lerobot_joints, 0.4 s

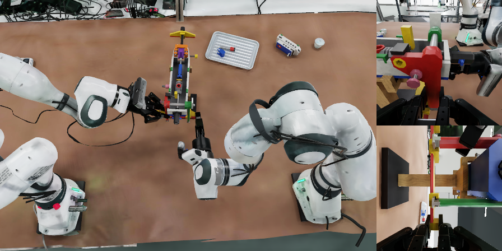R joints 78 35 10 -128 -97 88 71, 287 -49 137, 100 5 -3, 3 2 100, 16. L joints 45 60 -77 -158 13 191 67, 281 81 185, -10 -86 -49, -99 9 5, 24. Camera -271 20 1221, 43 -2 -90, -4 -100 0
{"right_j1.pos": 77.5, "right_j2.pos": 34.9, "right_j3.pos": 9.9, "right_j4.pos": -128.1, "right_j5.pos": -97.1, "right_j6.pos": 87.7, "right_j7.pos": 71.2, "right_grip.pos": 18, "left_j1.pos": 45.4, "left_j2.pos": 59.5, "left_j3.pos": -76.9, "left_j4.pos": -158.3, "left_j5.pos": 13.2, "left_j6.pos": 190.8, "left_j7.pos": 67.4, "left_grip.pos": 28}

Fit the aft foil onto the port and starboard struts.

{"right_j1.pos": 77.7, "right_j2.pos": 35.1, "right_j3.pos": 10.6, "right_j4.pos": -127.6, "right_j5.pos": -95.6, "right_j6.pos": 87.3, "right_j7.pos": 71.1, "right_grip.pos": 0, "left_j1.pos": 45.4, "left_j2.pos": 59.5, "left_j3.pos": -76.9, "left_j4.pos": -158.3, "left_j5.pos": 13.2, "left_j6.pos": 190.8, "left_j7.pos": 67.4, "left_grip.pos": 0}
